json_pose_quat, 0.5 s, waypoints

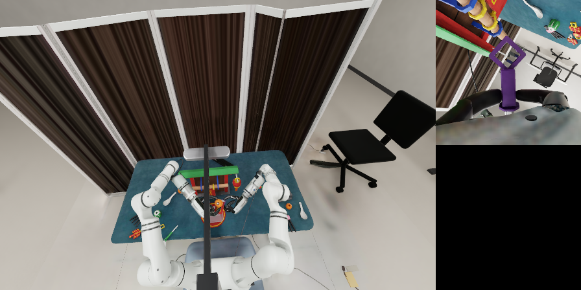R 325 -49 324, 47 86 -21, -81 33 -48, 15, tips 2 106 105, -9 119 135, -14 82 80, -29 82 69, -48 84 66. L 276 -18 414, 34 -90 -27, -89 -21 -41, 39, tips -4 94 115, 13 126 139, 14 82 76, 29 81 63, 47 85 58. Camera -106 -20 1255, 69 -2 -73, -7 -100 -4
{"right": {"position": [0.325, -0.049, 0.324], "rotation": [0.604, -0.555, 0.547, 0.170], "gripper": 0.015, "thumb": [0.002, 0.106, 0.105], "index": [-0.009, 0.119, 0.135], "middle": [-0.014, 0.082, 0.080], "ring": [-0.029, 0.082, 0.069], "little": [-0.048, 0.084, 0.066]}, "left": {"position": [0.276, -0.018, 0.414], "rotation": [0.227, 0.540, -0.588, 0.558], "gripper": 0.039, "thumb": [-0.004, 0.094, 0.115], "index": [0.013, 0.126, 0.139], "middle": [0.014, 0.082, 0.076], "ring": [0.029, 0.081, 0.063], "little": [0.047, 0.085, 0.058]}}

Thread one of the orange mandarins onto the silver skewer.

{"right": {"position": [0.325, -0.049, 0.323], "rotation": [0.603, -0.555, 0.547, 0.169], "gripper": 0.000, "thumb": [0.002, 0.106, 0.106]}, "left": {"position": [0.281, -0.021, 0.403], "rotation": [0.231, 0.542, -0.584, 0.559], "gripper": 0.000, "thumb": [-0.004, 0.093, 0.116]}}
